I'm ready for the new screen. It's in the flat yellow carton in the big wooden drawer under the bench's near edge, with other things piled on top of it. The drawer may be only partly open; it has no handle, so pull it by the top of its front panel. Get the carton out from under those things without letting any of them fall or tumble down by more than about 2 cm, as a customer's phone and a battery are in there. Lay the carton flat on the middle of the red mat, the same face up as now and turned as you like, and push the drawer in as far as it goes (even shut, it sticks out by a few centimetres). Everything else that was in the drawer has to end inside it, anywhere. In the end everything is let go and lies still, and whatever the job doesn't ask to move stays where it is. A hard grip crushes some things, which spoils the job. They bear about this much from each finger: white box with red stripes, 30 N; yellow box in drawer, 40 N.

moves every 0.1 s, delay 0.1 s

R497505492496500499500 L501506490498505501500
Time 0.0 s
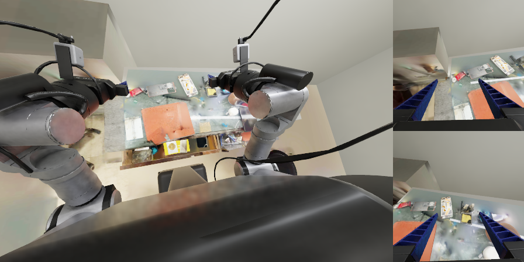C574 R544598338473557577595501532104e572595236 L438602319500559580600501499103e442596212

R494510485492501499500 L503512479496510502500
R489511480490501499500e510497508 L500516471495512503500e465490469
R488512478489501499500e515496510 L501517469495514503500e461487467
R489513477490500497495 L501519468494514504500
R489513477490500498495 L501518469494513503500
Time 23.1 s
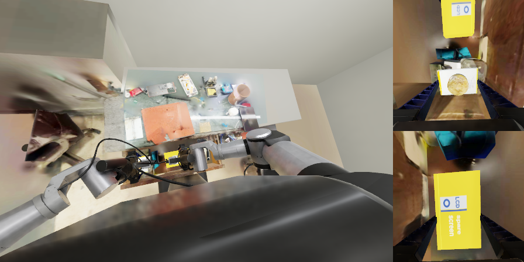C574 R505699246467594493481501598097e576588256 L450679237523597504519500402093e400569198

R500500501500500500488
R500500501500500500488
R500500501500500500488
R500500501500500500494
R500500501500500500494
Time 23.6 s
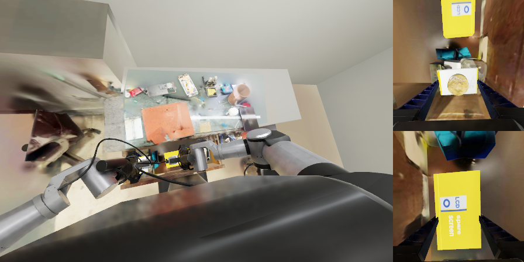C574 R505699246467594492482501598092e576588256 L450679237523597504519500402093e400569198

R500497501500500500494
R500494501500500500504
R499493500
R499496499
hold
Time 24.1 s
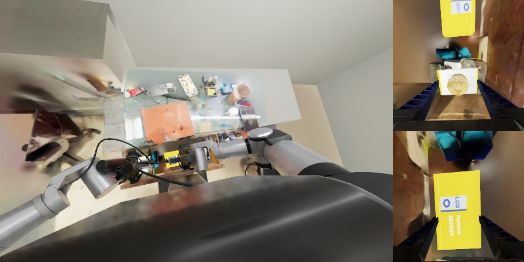C574 R505697246467594492481501598092e577588257 L450679237523597504519500402093e400569198

hold
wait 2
R500488500
R501476501
R499468501
R498465500501500500500
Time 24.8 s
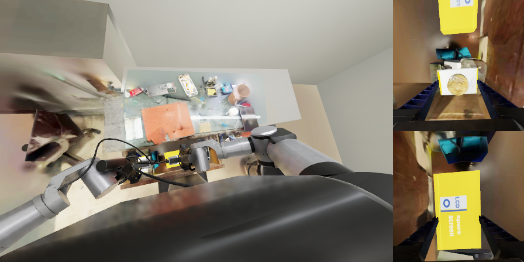C574 R506691247467594492482502598092e580586259 L450679237523597504519500402093e400569198

R499464500
R499464500498500501500
R500464501
R499464502499500500500
R499464501498499500500
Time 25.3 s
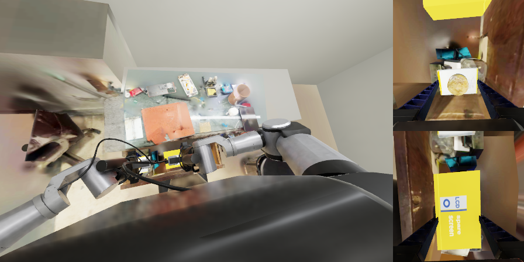C574 R507673247468594492483503598092e586581264 L450679237523597504519500402093e400569198

R498464503e508491507
R498465506499500501500e506492506
R497465504498500501500
R496466509499500500500
R495466512499500500500
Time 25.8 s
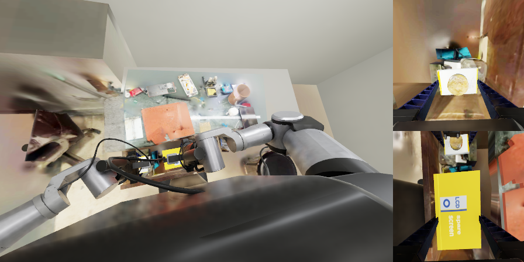C574 R507655249469594488482506598092e588575269 L450679237523597504519500402093e400569198

R493472519
R490478526500499501500
R488487531501498501500
R487494535503498501500
R487498534502498500500e491496507 L510501502
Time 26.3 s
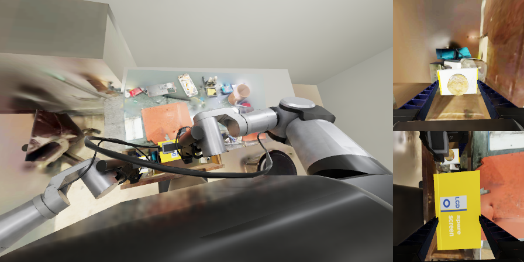C574 R503644260468594487480506598092e586569277 L450679237523597504519500402093e400570199

R487499533502498500500e490498506 L520502504
R487500534 L530502506
R487500534501499501500 L533502506
R487499534502498501500 L535502506
R487499534 L534502506
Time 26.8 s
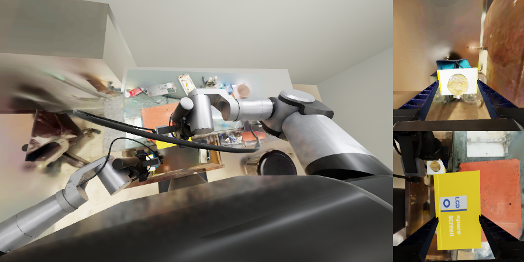C574 R496643277468594489476503597092e580566281 L462680239523597504519500402093e406577200

R486500534502499500500 L533503506
R487500535502499500500 L533504507
R489507529 L531509506
R491514525501500501500 L528515506
R496514514e492508496 L522522505
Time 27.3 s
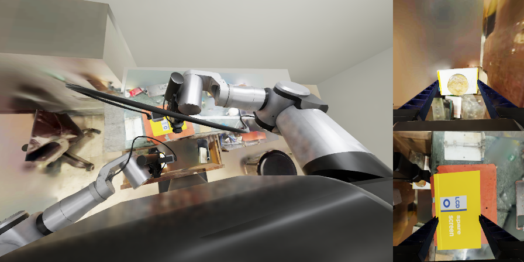C574 R490645294468594491474500596092e573564285 L478684242523597504519500402093e418586203

R499511505 L518526505
R500506500499500500514 L513529504
R500502500500500500512 L510529503
R499500499500500500508 L504525502
R499500499 L501521501
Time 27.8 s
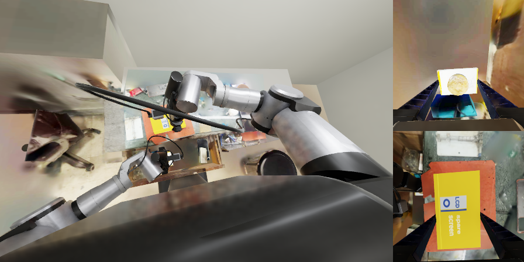C574 R490649296468594491474500597102e571566284 L485697244523597504519500402093e428592207

R502490500 L501514500
R505480501 L502508500
R510474502 L503503501500501500514
R514474500 L502500501500501500508
R522480498500501500500 L502499500500500499505
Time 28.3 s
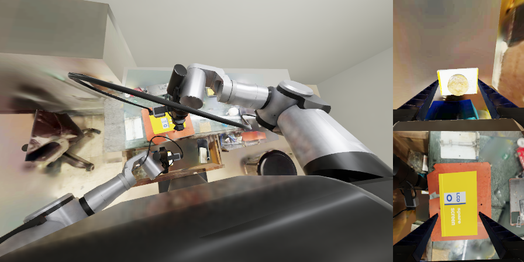C574 R493641296468594491474501597103e576563285 L485703244523597504519500402098e431593208

R526486497500502500500 L502499500
R530490495500502500500 L501491500
R529490494500502500500 L500483500
R529491494499502500500e529497489 L499476500500500500494
R529491494499502500500e529497487 L499473500500500500494
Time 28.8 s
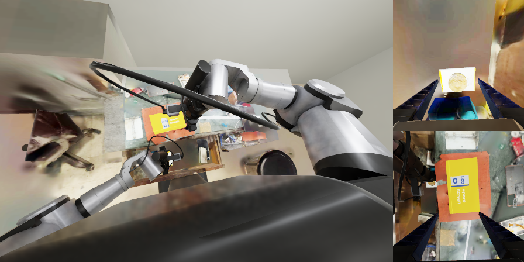C574 R507634295468594492477500597103e590558283 L485698244523597504518499402100e429592207

R527491495 L499475499501500500484
R523492496500502500500 L498479499501500500487
R518494497 L498483498500500499493
R509497497 L499490500
R507498498 L499492499500499500491
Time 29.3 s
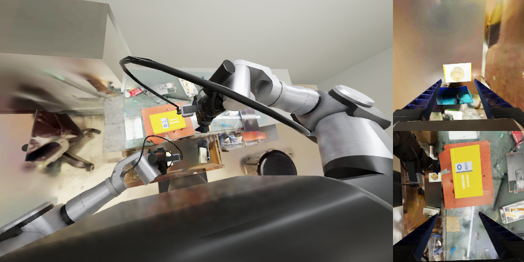C574 R519630293468594493481501598103e601555278 L484687244524597504518500402083e423590205

R509497497 L499491499500499500491
R510497498500501500500 L499491500500500500492
R507498498 L499493500
R506498498 L500494499
R505498499 L499495499
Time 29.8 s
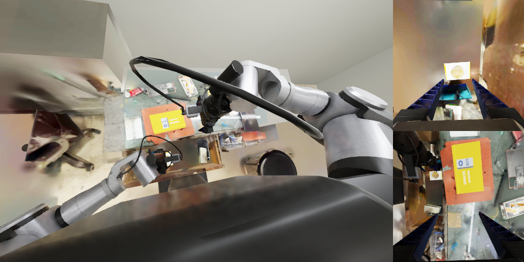C574 R523629292468594493481501598103e605553276 L484684243524597504518500402072e422589204

R505498499 L499495499
R505499499500501500500 L499495500
R504499498 L499496500
R502499499 L499498500
hold
